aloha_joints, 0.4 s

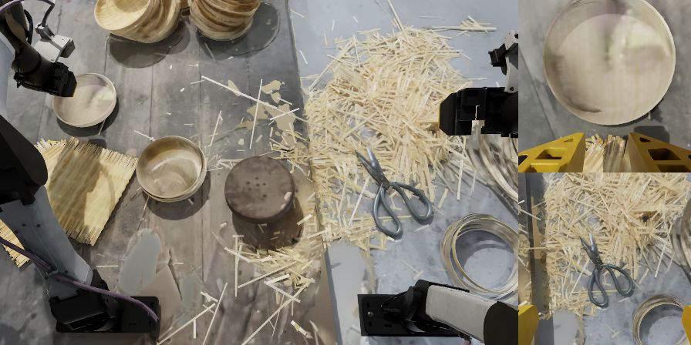R joints -12 77 99 -83 -6 -10, 279 -350 321, 49 1 -87, 1 -100 -1, 94. L joints 17 130 124 -69 1 29, 478 457 136, 25 7 -97, -20 -97 -12, 27. Camera -23 -14 801, 40 2 -92, 0 -100 -2
[0.302, 2.263, 2.162, -1.210, 0.013, 0.513, 0.28, -0.205, 1.342, 1.720, -1.453, -0.106, -0.180, 1.00]

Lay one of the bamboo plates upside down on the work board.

[0.151, 2.329, 2.154, -1.200, -0.130, 0.386, 0.29, -0.205, 1.342, 1.720, -1.453, -0.106, -0.180, 1.00]
